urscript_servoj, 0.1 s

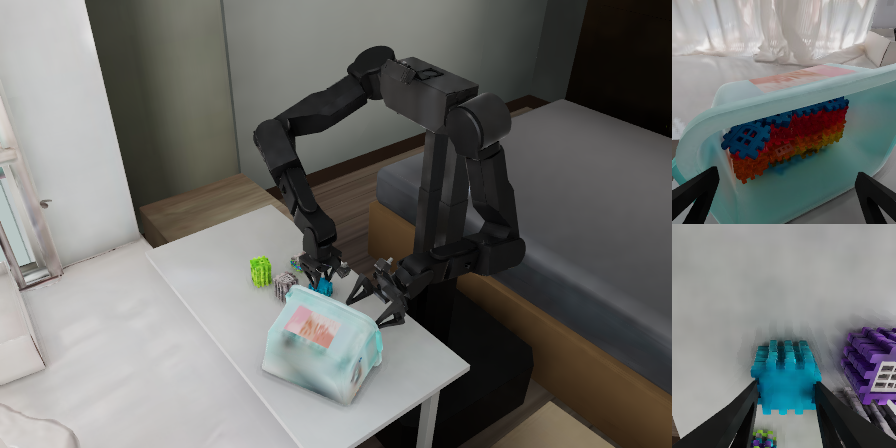R joints -66 6 105 -78 -62 18 67, 372 52 45, 0 1 -100, 99 14 0, 44. L joints -9 -13 10 111 14 -5 -32, 414 296 139, 94 -1 -33, -2 -100 -2, 99. Camera 1037 1097 1081, -47 -68 -56, -83 56 0
servoj([-1.1606, 0.1055, 1.8347, -1.3617, -1.0830, 0.3125, 1.1751]) # right
rq_move(142) # right
servoj([-0.1617, -0.2233, 0.1705, 1.9310, 0.2523, -0.0868, -0.5670]) # left
rq_move(2) # left

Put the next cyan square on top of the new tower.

servoj([-1.1799, 0.1276, 1.8231, -1.4027, -1.1027, 0.3064, 1.1985]) # right
rq_move(159) # right
